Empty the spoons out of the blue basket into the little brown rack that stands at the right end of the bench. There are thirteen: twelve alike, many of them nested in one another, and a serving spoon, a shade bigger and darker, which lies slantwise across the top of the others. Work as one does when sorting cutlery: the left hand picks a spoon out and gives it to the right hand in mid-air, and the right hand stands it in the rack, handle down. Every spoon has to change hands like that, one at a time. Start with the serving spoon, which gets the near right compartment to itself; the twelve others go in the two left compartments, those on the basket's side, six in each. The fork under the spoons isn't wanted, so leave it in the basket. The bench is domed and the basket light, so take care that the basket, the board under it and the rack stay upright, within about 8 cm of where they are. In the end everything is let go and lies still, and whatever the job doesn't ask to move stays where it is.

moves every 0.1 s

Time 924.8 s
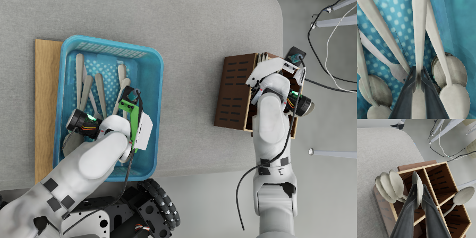C619 R640636267569553549572451451007e617616200 L552670239527593524590484459007e507626199

R500502499499500500514 L499496501500500500494
R500501500499500500514 L500491500
R498500499500500500510e493507499 L500481501
R497498498e492508498 L500473501
R490493492 L499477502
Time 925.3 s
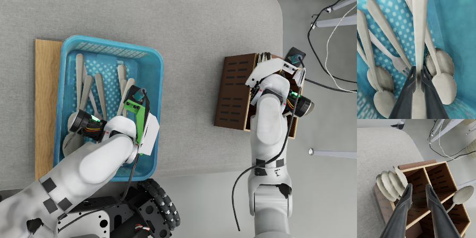C619 R638635266569553549572451450019e615618200 L552662238527593523590484459007e505625200

R484485488 L499484502
R485484488 L500492501
R486485489e494508495 L500497501
R492492494e489510497
R497500498
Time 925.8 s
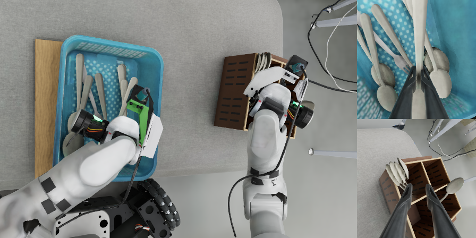C619 R632629261569553549572451451019e614621197 L552659238527593523590484459007e504624201

hold
hold
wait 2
L501498501500499498494
L503496501499498496494
L509488502496495487494
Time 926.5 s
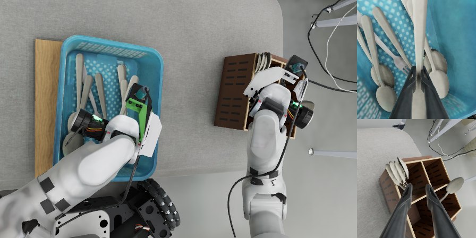C619 R632629261569553549572451451019e614621197 L553657239532592523590478462007e504625201

R499501500e490506499 L516480503494492478494
R496505504503493499511e490511494 L522472504492488470494
R492510507507487498511 L526466505490486464494
R483514507514479496506 L526464506490485462494
R472518507520471495500 L526464506490485462494
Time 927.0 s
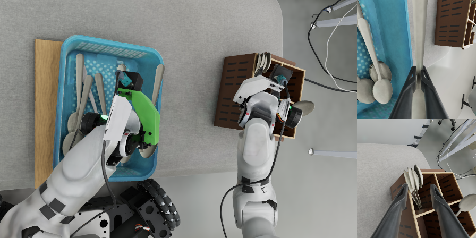C619 R628632264559542569579454460030e612625192 L564642242571567523570430486007e508628197

R462517497524469498500 L526464506489485462494
R454513488527469502500 L526463507489485462494
R450505476530474506500 L524466506490486464494
R447498468532477509500 L522469505491487467494
R450491459533482511500 L515480503494492478494
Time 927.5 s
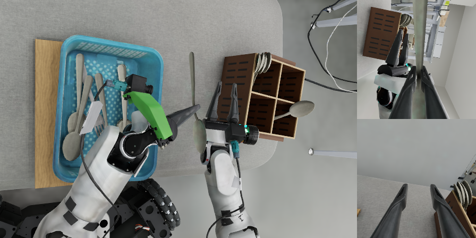C619 R600634254510487599596476487030e607633172 L577622246591512540506402516007e519629191

R452486453534486514500 L510487501497495487494
R459482448534492515500 L505493500498497494494
R464480446533497515500 L503498499
R474483454526500512500 Le491499506
R483488464519502509500 Le489499508
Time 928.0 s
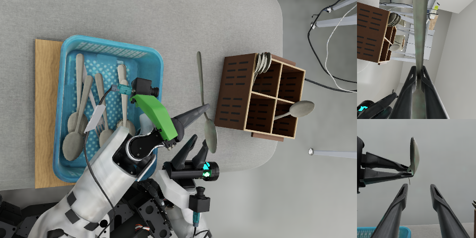C619 R580624229509435576600505492030e594635159 L579620246590506543497402519007e518629192

R492493480511502505500
R497498493504501502500
R500499497
Le493499505
Le493499505
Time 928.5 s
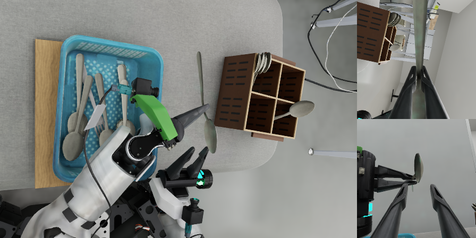C619 R579623225512431572599509491030e592635157 L579620246590506543497402519007e516629193

hold
hold
hold
hold
hold
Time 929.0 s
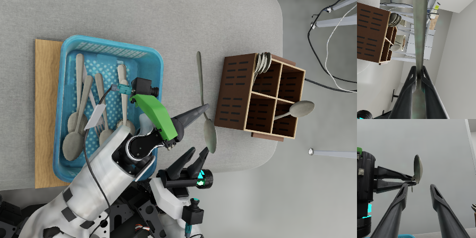C619 R579623225512431571599509491030e591635157 L579620246590506543497402519007e516629194

hold
hold
R501495504
R502491508500499498500
R505484516500498496500
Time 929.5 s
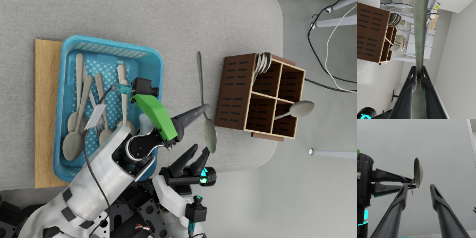C619 R580621228510431572599507492030e592635158 L579620246590506543497402519007e516629194

R506478522500497495500
R504483515501498497500
R501490508
R500496504500500499470
R500498501500500499470
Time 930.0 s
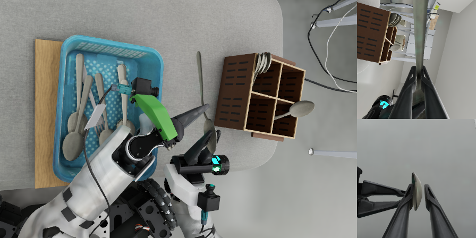C619 R581615233506431572600503494011e595636163 L579620246590506543497402519007e516629194

R501499500500500500485
R501499500500500500493
R501500500500501500493
R500500500501501500493
hold
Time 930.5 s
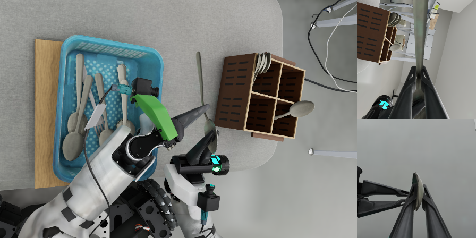C619 R581615233506430572600502494007e595636163 L579620246590506543497402519007e516629194

hold
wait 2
L499500500500500500529
L499500500500500500529
L500500500500500499520
hold
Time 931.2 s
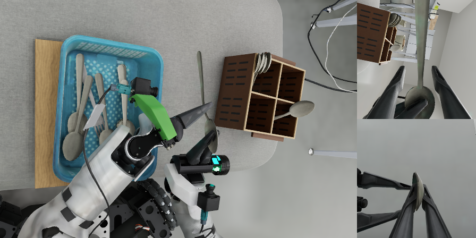C619 R581615233506430571600503494007e595636163 L579620246590505543497402519035e515629194

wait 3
L499500500
L498500499
R503499501498499500493 L486499493
R505497501496499499493 L474499488501500501500e470506494
R518492503486499495493 L478503488505501504500e468503497
